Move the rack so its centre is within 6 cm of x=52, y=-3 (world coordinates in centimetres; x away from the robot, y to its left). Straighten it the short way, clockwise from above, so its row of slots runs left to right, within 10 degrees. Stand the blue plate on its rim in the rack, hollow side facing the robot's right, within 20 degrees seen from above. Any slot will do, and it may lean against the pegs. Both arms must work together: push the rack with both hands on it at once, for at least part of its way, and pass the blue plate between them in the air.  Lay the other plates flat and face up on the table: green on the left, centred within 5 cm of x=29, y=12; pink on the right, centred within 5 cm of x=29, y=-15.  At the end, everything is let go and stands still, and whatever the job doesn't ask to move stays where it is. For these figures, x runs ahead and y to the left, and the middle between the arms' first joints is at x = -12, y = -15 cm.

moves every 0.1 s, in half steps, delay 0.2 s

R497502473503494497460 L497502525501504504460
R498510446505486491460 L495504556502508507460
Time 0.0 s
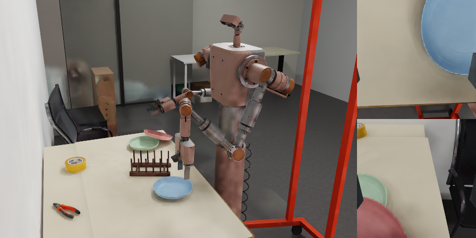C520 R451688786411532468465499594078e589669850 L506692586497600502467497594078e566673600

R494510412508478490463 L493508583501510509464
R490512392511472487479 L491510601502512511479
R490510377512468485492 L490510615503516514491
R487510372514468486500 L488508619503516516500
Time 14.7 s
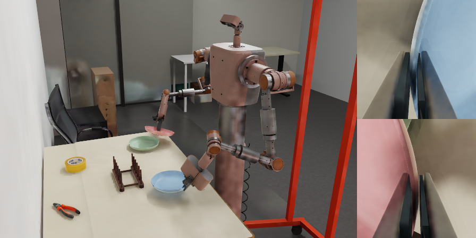C520 R467717777485566426480571568004e552671866 L506717600460585534435448556004e607684598

R523494379512498491497 L467436554480520486497e388480497
R522494376512498490497 L464434557480520486497
R522492370512498490497 L460434556478522484497
R520492371512500490497 L459436555478522484497
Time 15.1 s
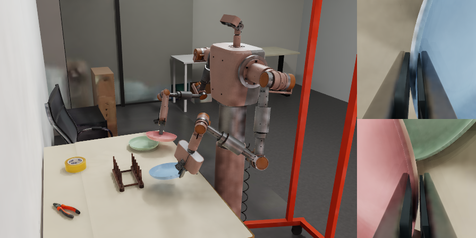C520 R472716754491573433488566574004e541679854 L501705609473593526438463569004e589680596

R521494373510498489497 L452438550480520486497
R521498378510498489497 L449442547480520484497
R520508388510500491497 L440442542480518484497
R520518399507498494497 L435442538481518487497
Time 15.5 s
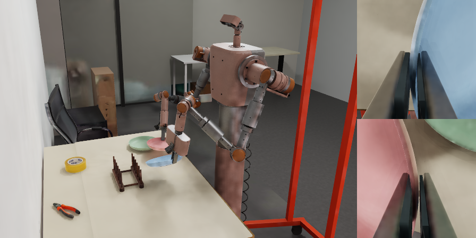C520 R476715729497580440494560580004e529686831 L493693620488598515445481581004e564671597

R517530425 L434444535482516485497
R514538443 L434444535482516485497
R510536467 L436446534481516487497
R505530481e515504482 L441448532481516487497e423394525
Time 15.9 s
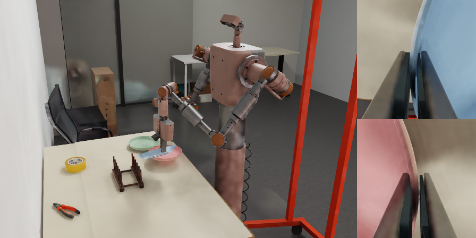C520 R480720710501582443497557582004e525688815 L480682627500600502453499588004e543655603

R503522492e512502490 L452458525487512489497e441406515
R503514497 L462464518488510491497
R500508500 L479482510493506495497
L493492506
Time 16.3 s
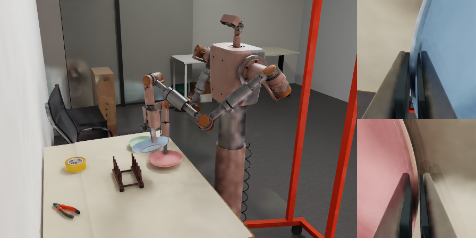C520 R480726707501582443497557582004e527689812 L469673632509599490463513592004e529637609

hold
hold
hold
R500498500501502498516
R499498502501502498516
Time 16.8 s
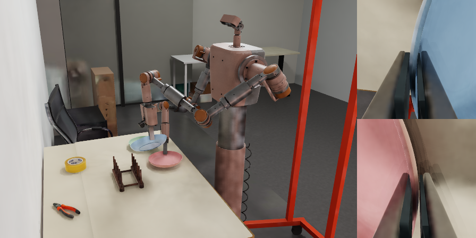C520 R480727707501582443497557582004e528689812 L467671634510599488465515592004e526633611

R500490506500500500506
R500480513
R499464519501498503500
R498452523501496504500
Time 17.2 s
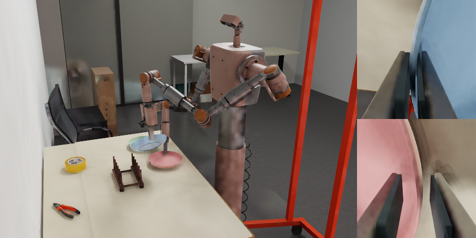C520 R481725707501582443496557582019e527689812 L467671634510599488465515592004e526633611

R501442504501486515500
R500438487504478525500
R503438463504468536500
R505438444504460542500
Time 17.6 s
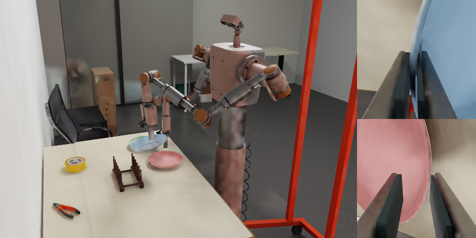C520 R481715710499583444487556582019e524688812 L467671634510599488465515592004e526633611

R508438437505458544500
R507438434504458546500
R508438431504456546500
R508438433505458544500
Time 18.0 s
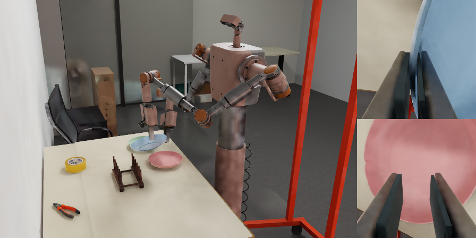C520 R482703699490583445448543574019e513684805 L467671634510599488465515592004e526633611

R508436431506458547500e448466438
R508436431506456547500e450462439
R510438431504458546500
R508438433504458546500
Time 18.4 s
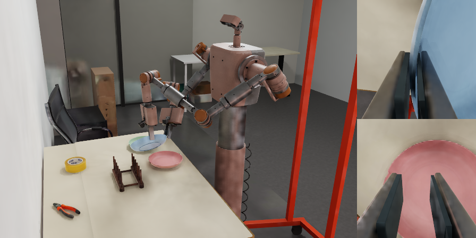C520 R484690684480580443417516553019e501678794 L467671634510599488465515592004e526633611

R508442437504460542500
R507444439505462540500
R505454451503470533500
R504464461501476526500
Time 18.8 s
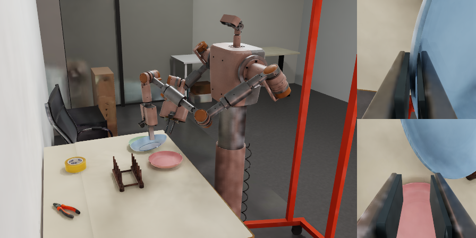C520 R486677671472574439404484524019e491669783 L467671634510599488465515592004e526633611

R503480480502488513500
R499494496
hold
hold
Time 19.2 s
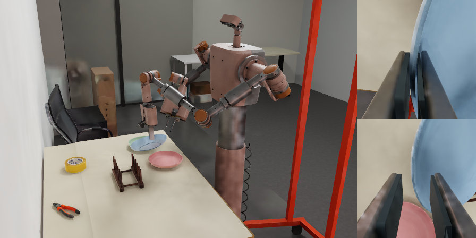C520 R486671664470570435406469510019e486663778 L467671634510599488465515592004e526633611

hold
R498512489
R493524478498500499500
R491534471
R490538469497500497500
R492534469e523516496
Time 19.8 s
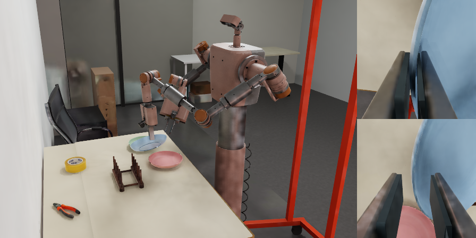C520 R485674661470570435405469510019e487663778 L467671634510599488465515592004e526633611

R490528475e521512490
R492522480
R492518486
R496510492
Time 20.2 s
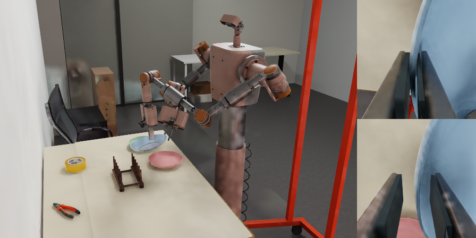C520 R483681655471569434405471510019e490666777 L467671634510599488465515592004e526633611

hold
hold
hold
hold
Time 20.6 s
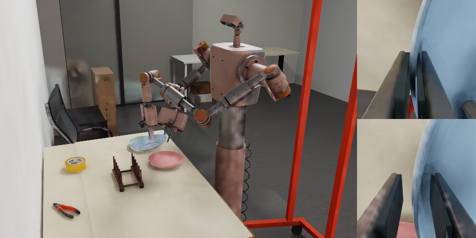C520 R483682654471569434405471510019e491666776 L467671634510599488465515592004e526633611

R500500500500500500481
R500500500500500500481
R500500500500500500495
R500500500500500500495
R500500500500500500495
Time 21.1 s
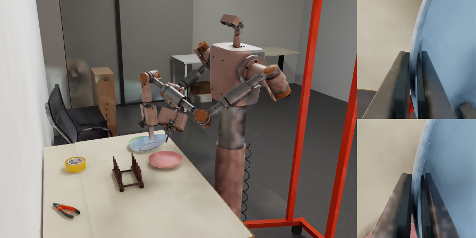C520 R482682654471569434405471511006e491666776 L468671634510599488464515592004e526633611

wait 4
L500500500500500500540
L499498502500500500540
L497488501500498500540
L497480501500498500536e493474485
L495464502501502503523e491466478
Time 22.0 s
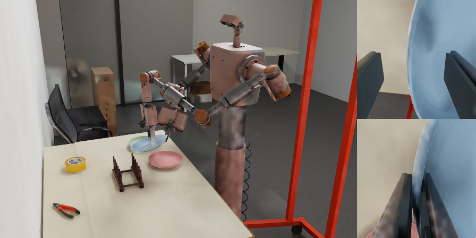C520 R482682654471569434405471511005e491666776 L467671634510599488465515593049e526632610

L494452500502504507505
L492452493504512518500
L491460488507520528500
L493470478510526538500
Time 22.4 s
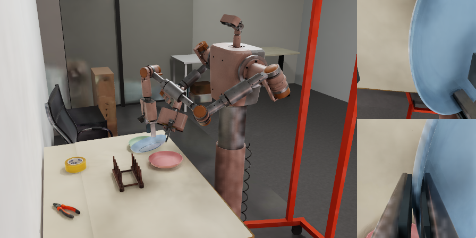C520 R482682654471569434405471511005e491666776 L466663634506599489467512594078e526628607

L495482473511532545500
R487486502492504493496 L496492469511534547500e572554403
R474474501486506486496 L497500467513532547500e586560404
R456460503476510478496 L500506466512534549500
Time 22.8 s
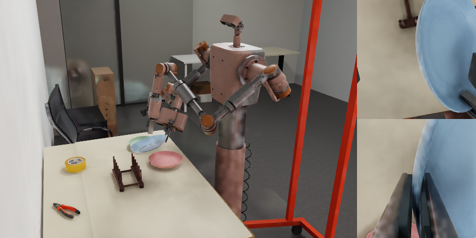C520 R483682654472569433405472511005e491666777 L465657631477597498487499599078e534636593

R445452503470514472496 L502512467513532547500
R437454504467516469496 L500516466513532547500
R435458504465516468496 L500518466513532547500
R434468506466516466496 L502528465513532545500
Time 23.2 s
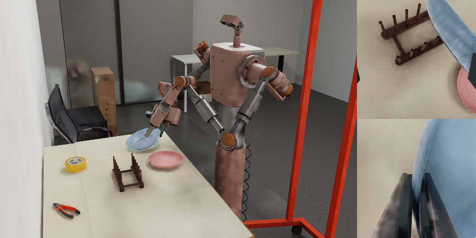C520 R474673654477560423403491521005e491669783 L463658625446582517517491598078e556649576

R433474508464516465496 L502532467513532545500
R431480507464516465496 L502538465515530542500
R431488507464516465496e519518528 L503542467515528540500
R434496506466516466496 L502536471514520531500
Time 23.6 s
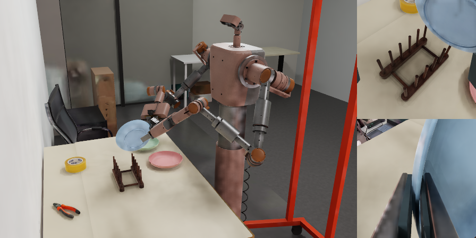C520 R461666654481543412407521530005e494673790 L463662620428556541547495588078e583660567

R438504507469516469496 L501530475513514522500
R451506506475512474496 L499516485507508511500
R462506505480508480496 L499506491
R480504503489504490496
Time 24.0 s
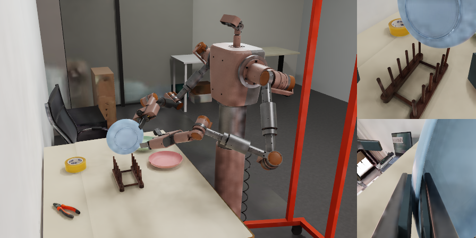C520 R448665655480526405418548531005e498676794 L463668615426537556561502579078e597662565

R491500501496502494496
hold
hold
hold
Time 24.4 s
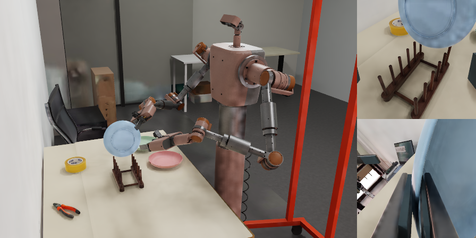C520 R445666656479521404423556529005e500678794 L463669614426536556561501579078e598662565

hold
R502510501498498499496
R506522502497496501496
R507536505496496499496
R504546506496496499496
R502550507
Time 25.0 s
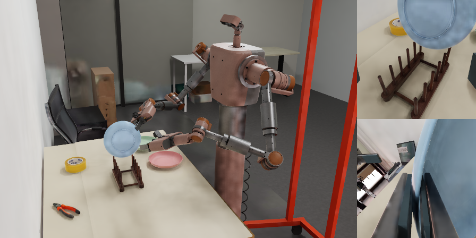C520 R445668656480518404422556527005e501678795 L463669614426536556561501579078e598662565

R500550506
R499550504
R500552500503500499496
R501550498
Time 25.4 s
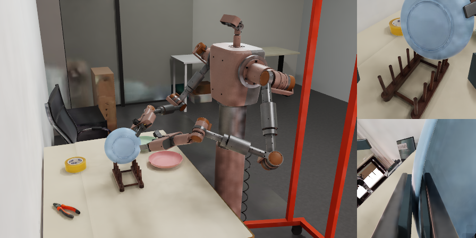C520 R445678657482517403421556525005e504680797 L463669614426536556561501579078e598662565

R504544495504500499496
R505534493506500500496
R505526493508500503496
R504518495
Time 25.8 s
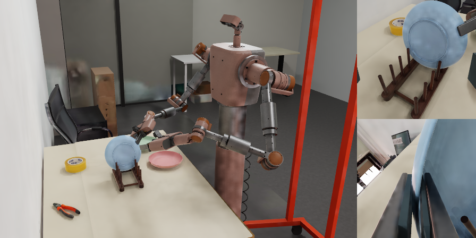C520 R445688657481520404422556527005e506681796 L463669614426536556561501579078e598662565

R502512494504500501496
R501508496
hold
hold
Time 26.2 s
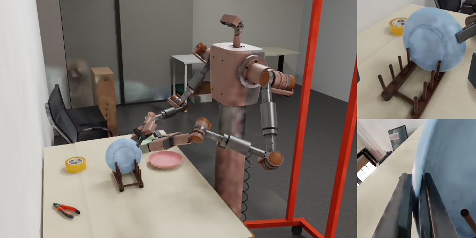C520 R445691656481523404420553528005e506681795 L463669614426536556561501579078e598662565

hold
R502502501502500501514
R501500503502500501513
R502496511
R504494518
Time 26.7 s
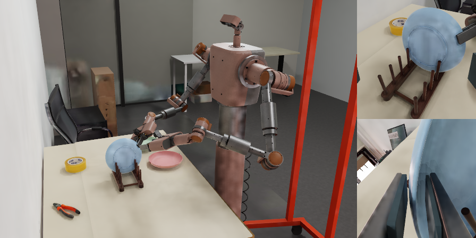C520 R446691656481524405421553529015e506681796 L463669614426536556561501579078e598662565

R506492541
R509492557501502498500
R507498579505506491500
R507506596509508486500
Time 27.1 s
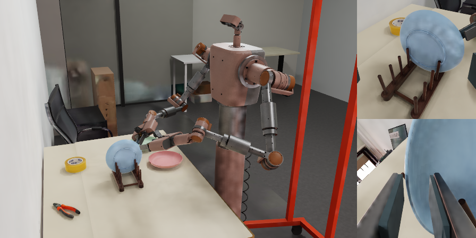C520 R447690661481524405421554529018e507682801 L463669614426536556561501579078e598662565

R503518614513514481500
R500524621516518474500
R500528623518518475500
R499528625519518473500
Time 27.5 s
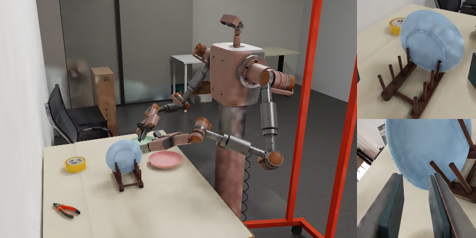C520 R448692681478533408432562539018e510684817 L463669614426536556561501579078e598662565

R499530630519518471500
R497528629519518473500
R497530629519518471500e524490562
R498530627519520471500e522488557
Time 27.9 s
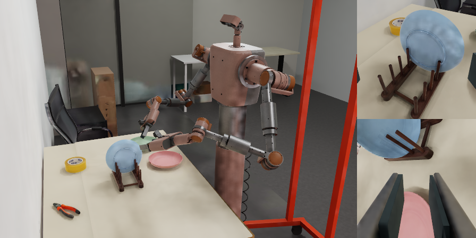C520 R449698707475550417453569555018e515683832 L463669614426536556561501579078e598662565

R500528628519520471500
R499528625519518471500
R497530629517520470500
R499528630517520470500
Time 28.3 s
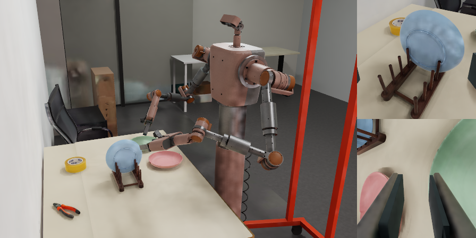C520 R449705733478566428478568570018e519680845 L463669614426536556561501579078e598662565

R501528624519518471500
R498526616519518473500
R498522593512514479500
R500516575511510483500
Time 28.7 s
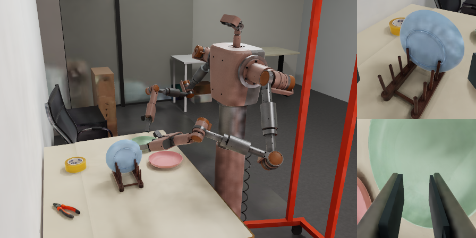C520 R449711758485578440503561579018e519675856 L463669614426536556561501579078e598662565

R500508540506506489500e502496507
R498502512e504504495
hold
hold
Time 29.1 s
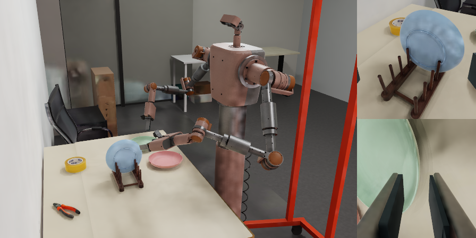C520 R449714771490583445514556582018e519672861 L463669614426536556561501579078e598662565

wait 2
R499514491
R500528483
R500540477
R500544472
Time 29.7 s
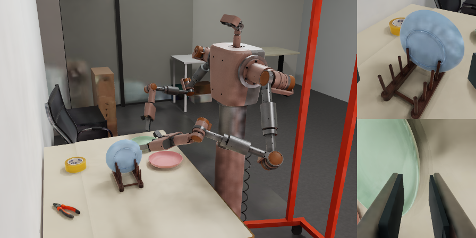C520 R449716770490583445515556582018e520673859 L463669614426536556561501579078e598662565

R501540475
R500534477
R498526482
R499520485
